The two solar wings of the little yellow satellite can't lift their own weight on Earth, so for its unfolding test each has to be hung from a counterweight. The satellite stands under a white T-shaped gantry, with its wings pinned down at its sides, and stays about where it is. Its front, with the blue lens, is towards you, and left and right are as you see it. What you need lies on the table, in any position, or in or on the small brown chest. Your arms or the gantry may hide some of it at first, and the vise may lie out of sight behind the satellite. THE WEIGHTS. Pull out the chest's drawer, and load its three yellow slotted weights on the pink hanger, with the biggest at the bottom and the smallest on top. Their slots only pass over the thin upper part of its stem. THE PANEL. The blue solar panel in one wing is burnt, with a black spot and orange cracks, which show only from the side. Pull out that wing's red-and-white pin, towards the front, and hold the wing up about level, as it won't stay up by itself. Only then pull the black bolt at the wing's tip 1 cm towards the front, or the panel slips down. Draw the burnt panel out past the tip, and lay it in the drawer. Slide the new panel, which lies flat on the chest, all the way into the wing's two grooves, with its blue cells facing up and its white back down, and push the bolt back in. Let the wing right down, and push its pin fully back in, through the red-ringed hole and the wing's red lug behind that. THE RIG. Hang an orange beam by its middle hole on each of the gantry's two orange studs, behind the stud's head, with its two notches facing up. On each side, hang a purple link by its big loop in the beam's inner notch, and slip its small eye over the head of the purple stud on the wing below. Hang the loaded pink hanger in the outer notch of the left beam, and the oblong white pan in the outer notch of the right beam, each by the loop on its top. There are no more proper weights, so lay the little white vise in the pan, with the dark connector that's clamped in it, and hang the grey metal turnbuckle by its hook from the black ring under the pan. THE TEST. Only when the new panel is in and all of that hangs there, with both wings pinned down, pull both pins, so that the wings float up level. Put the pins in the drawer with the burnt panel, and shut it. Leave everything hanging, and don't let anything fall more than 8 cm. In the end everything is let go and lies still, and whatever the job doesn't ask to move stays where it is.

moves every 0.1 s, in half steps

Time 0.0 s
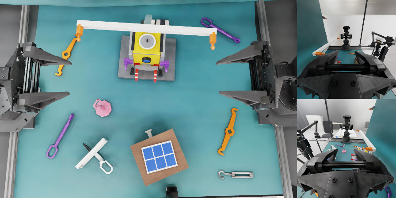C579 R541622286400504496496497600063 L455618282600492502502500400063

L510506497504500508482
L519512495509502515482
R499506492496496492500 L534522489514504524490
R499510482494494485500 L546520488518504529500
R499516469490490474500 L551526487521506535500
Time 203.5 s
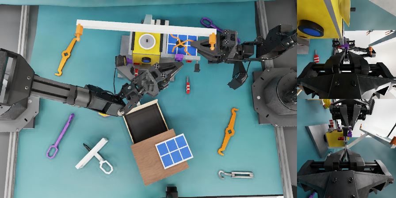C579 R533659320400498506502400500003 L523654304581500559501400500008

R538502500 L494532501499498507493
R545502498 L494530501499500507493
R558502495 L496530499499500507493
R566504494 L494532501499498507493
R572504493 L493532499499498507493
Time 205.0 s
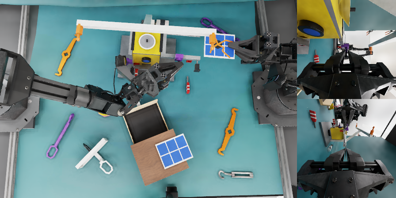C579 R561657319400494506506400494003 L523654304581500559501400499008

R501456480521496519498 L493532499499500507493
R499452479524494521498 L494530501499498507493
R497452478524492521498 L494530501499498507493
R495454471522488520498 L493532499499500507493
R495458468523486519498 L494532498499500507493
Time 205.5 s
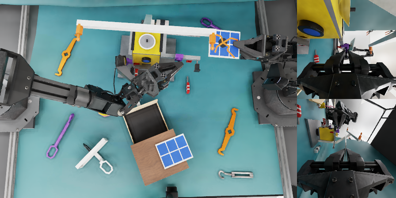C579 R560647315402479498521405477003 L523654304581500559501400499008

R490464461523484516498 L494530501499498507493
R488470457520482513498 L493532499499500507493
R483478454518478509498 L493532502499498507493
R482484452515476507498 L494532501499498507493
R475492447512472502498 L494530501499498507493
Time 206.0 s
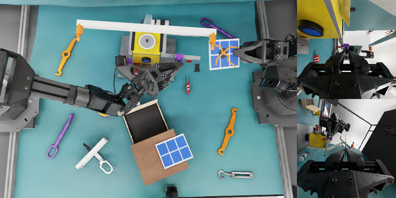C579 R557642306406473479533411468003 L523654304581500559501400499008

R469496442511470499498 L493532502499498507493
R459506436507470491498 L494532501499498507493
R451514436504470485498 L494530501499498507493
R458516446501476486498 L494530501499498507493
R456518450498482483498 L494530498499500507493
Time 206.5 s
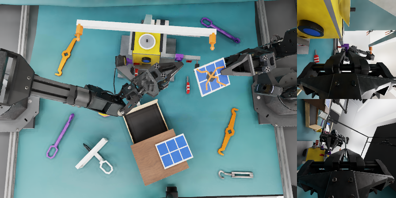C579 R548644293412482457533410471003 L523654304581500559501400499008

R450522450496484479498 L494532501499500507493
R450524445497484478498 L494530501499498507493
R445524446496488476498 L493532499499498507493
R444524448494492475498 L493532502499498507493
R441522448493496474498 L494530498499500507493
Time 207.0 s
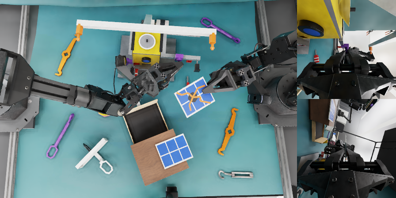C579 R538649282415494448520405476003 L523654304581500559501400499008

R439522449494500472498 L493530499499500507493
R436522452492504471498 L493532502499498507493
R438520456493506474498 L494532501499498507493
R436524462492512471498 L493534499499500507493
R433528465492518468498 L494530501499498507493
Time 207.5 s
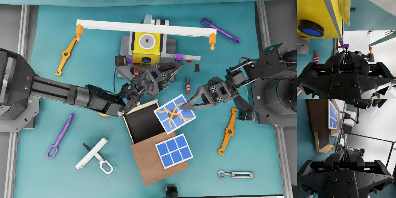C579 R524654270414512451496402482003 L523654304581500559501400499008

R447526473494514472498 L493532499499500507493
R448528485496518473498 L493530499499500507493
R444532494498524470498 L494532501499498507493
R458524495497518478498 L494532501499498507493
R464526497499516479498 L494530501499498507493
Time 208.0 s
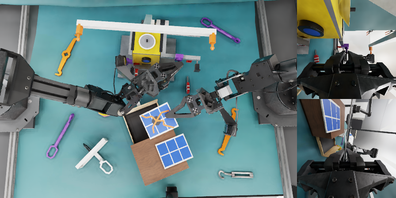C579 R514660267412529461475404485003 L523654304581500559501400499008

R465528505501518480498 L493530499499500507493
R465530505503518480498 L493530499499500507493
R478520503501512486498 L493532502499498507493
R480518502502508488498 L493532499499498507493
R483518505503506490498 L493532499499498507493
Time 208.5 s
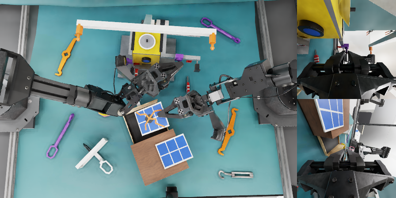C579 R509665268413539470463408487003 L523654304581500559501400499008

R484518500503506490498 L494530501499498507493
R486516499503506490498 L494532498499500507493
R486514499505504491498 L494530498499500507493
R487514500505504491498 L493532499499498507493
R487514500503504492498 L493532502499498507493
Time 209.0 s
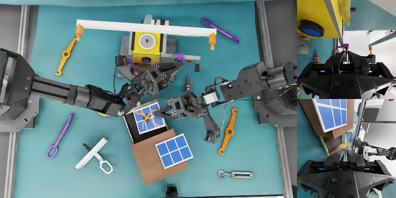C579 R507669268416548475454412487003 L523654304581500559501400499008

R490508500502504494498 L493532502499498507493
R493504499 L494532501499498507493
R496500499 L493532502499498507493
R497498498 L494530501499498507493
R497498498 L493530499499500507493
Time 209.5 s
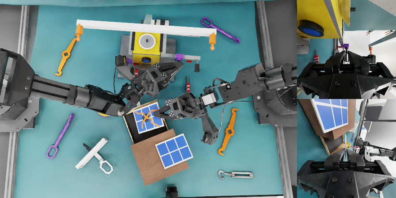C579 R506670268416550477452413487003 L523654304581500559501400499008

R496498499 L494532498499500507493
R496498499 L493534502499498507493
R496498499 L494532501499498507493
R496498499 L494530501499498507493
R496498499 L494530501499498507493
R497496498 L493530499499500507493
L493532499499500507493
L493532499499498507493
L494532501499498507493
L494530501499498507493
L496530499499500507493
L494532501499500507493
L493532502499498507493
L493534499499498507493
L494530501499498507493
L494530501499498507493
L493530499499500507493
L494530501499498507493
L493530502499498507493
L494532501499498507493
L493530499499500507493
R492518497 L493530499499500507493
R487536494 L494530501499498507493
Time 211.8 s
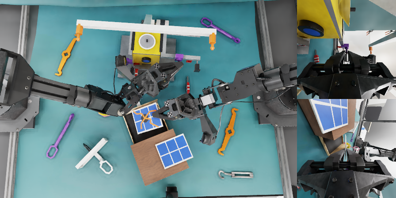C579 R505671268416549477453413486003 L523654304581500559501400499008

R487536494 L494530498499498507493
R488530493 L493532499499498507493
R487530494 L494530498499500507493
R488530493 L493532499499500507493
R492522497 L493532499499498507493
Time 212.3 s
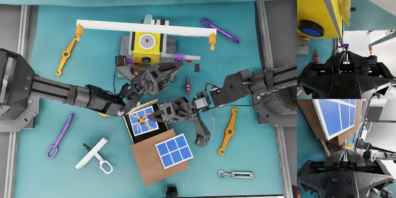C579 R503677267416549477453413486003 L523654304581500559501400499008

R495518496 L494532501499498507493
R496518499 L493532499499498507493
R496520499 L493530499499500507493
R498518499 L493530499499500507493
R501518498 L494530501499498507493
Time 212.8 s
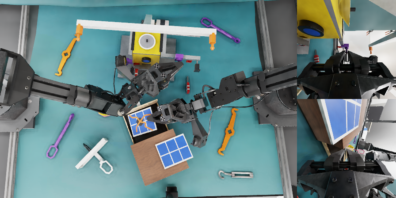C579 R502681266416549477453413486003 L523654304581500559501400499008

R501514498 L494532501499498507493
R503512500 L494530501499498507493
R501506498 L493532502499498507493
R501504498 L493530499499500507493
R502506501 L494530501499498507493
L494532501499498507493
R502504501 L493530499499500507493
R504504501 L493530499499500507493
R502504501 L494532501499498507493
R502504501 L493532499499498507493
R503504500 L493532499499498507493
R502504501 L494532501499500507493
R502504501 L494534498499500507493
R502504501 L494530501499498507493
R502504501 L493532499499498507493
R503506502 L493532502499498507493
R502504501 L493530499499500507493
L493530499499500507493
R503504502 L494530501499498507493
R502504501 L493534499499498507493
R502504501 L494530501499498507493
R502504501 L496532499499500507493
R502504501 L493530499499500507493
R503506502 L493532499499498507493
R502504501 L494530501499498507493
L493532502499498507493
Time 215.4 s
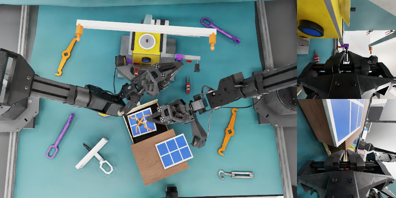C579 R501682266416549476453413486003 L523654304581500559501400499008

R502502501500500497522 L494530501499500507493
R502502501498500499522 L493530499499500507493
R509494507498502499516 L494530501499498507493
R517480514 L494532501499498507493
R528478517 L493532499499498507493
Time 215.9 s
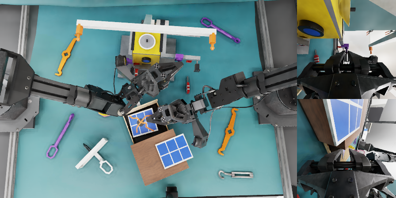C579 R502681266417549476453413486024 L523654304581500559501400499008

R533478519 L494530501499498507493
R532478521 L494530501499498507493
R531470519 L494532501499498507493
R529452518500504500500 L494530501499500507493
R526436516499502502500 L494530498499500507493
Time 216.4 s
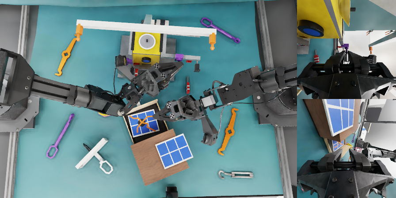C579 R508673267416549476453413486024 L523654304581500559501400499008

R526448506500492513500 L494532501499498507493
R524464499500484523500 L493530499499498507493
R529474490496478530500 L493532499499498507493
R532474485495476532500 L494532501499500507493
R540476478491472531500 L493530499499500507493
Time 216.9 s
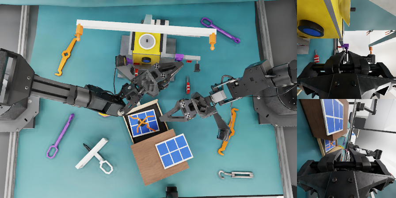C579 R512663264413530462475405483024 L523654304581500559501400499008

R550484473490470528500 L493532499499498507493
R559490468486468524500 L494530501499498507493
R564494464484468520500 L493532499499498507493
R547502479490478510500 L493530499499498507493
R544508484489482504500 L494530501499500507493
